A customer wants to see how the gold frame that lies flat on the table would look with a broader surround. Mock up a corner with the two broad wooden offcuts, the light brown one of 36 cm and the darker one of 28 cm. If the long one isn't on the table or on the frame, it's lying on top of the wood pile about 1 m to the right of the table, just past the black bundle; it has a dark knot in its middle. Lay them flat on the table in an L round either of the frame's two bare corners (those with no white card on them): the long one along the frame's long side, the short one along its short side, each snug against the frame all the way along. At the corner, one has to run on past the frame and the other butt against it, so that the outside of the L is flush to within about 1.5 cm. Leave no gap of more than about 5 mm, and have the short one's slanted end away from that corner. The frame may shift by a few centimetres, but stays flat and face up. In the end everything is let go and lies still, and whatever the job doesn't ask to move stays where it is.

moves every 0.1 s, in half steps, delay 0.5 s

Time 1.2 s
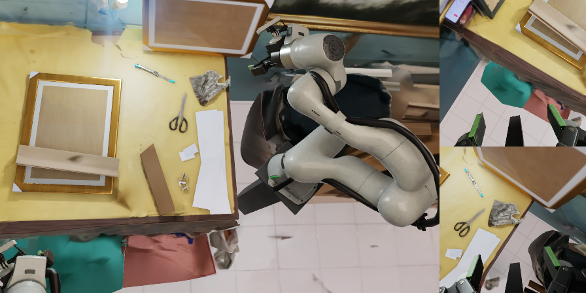C571 R581785407467589531571501571087e678738293 L420795243471591531575501567087e508735125

L544528547493506497500
L544530547493506497500
L546528548493506497500
L545528546494506495500
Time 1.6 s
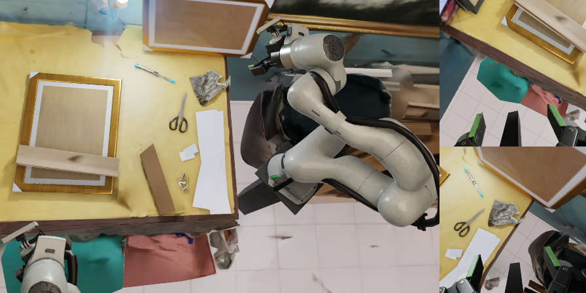C571 R581785407467589531571501571087e678738293 L429800252475593527577503563087e503728131

L544526547494506495500
L545530546494506495500
L547528546493506497500
L546528548493506497500
